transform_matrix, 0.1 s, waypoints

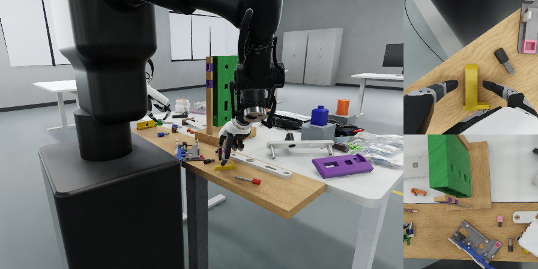R 242 -201 31, -22 12 -97, 48 88 0, 33, tips -3 109 204, -4 163 211, -13 120 143, -34 125 145, -52 130 146. L 235 194 82, -12 -23 -97, 89 -46 0, 23, tips 11 114 206, 12 158 210, 20 120 144, 41 126 145, 59 131 145. Camera -231 -769 348, 55 78 -30, 81 -58 -1
right matrix: -0.848 0.481 -0.224 0.242 0.466 0.877 0.119 -0.201 0.253 -0.003 -0.967 0.031; gripper: 0.033; thumb: -0.003 0.109 0.204; index: -0.004 0.163 0.211; middle: -0.013 0.120 0.143; ring: -0.034 0.125 0.145; little: -0.052 0.130 0.146
left matrix: 0.445 0.887 -0.121 0.235 0.857 -0.461 -0.231 0.194 -0.260 -0.001 -0.965 0.082; gripper: 0.023; thumb: 0.011 0.114 0.206; index: 0.012 0.158 0.210; middle: 0.020 0.120 0.144; ring: 0.041 0.126 0.145; little: 0.059 0.131 0.145

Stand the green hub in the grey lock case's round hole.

right matrix: -0.848 0.481 -0.224 0.242 0.466 0.877 0.119 -0.201 0.254 -0.003 -0.967 0.032; gripper: 0.039; thumb: -0.003 0.110 0.204; index: -0.004 0.162 0.211
left matrix: 0.577 0.803 -0.149 0.231 0.773 -0.596 -0.216 0.148 -0.263 0.009 -0.965 0.091; gripper: 0.000; thumb: 0.011 0.113 0.206
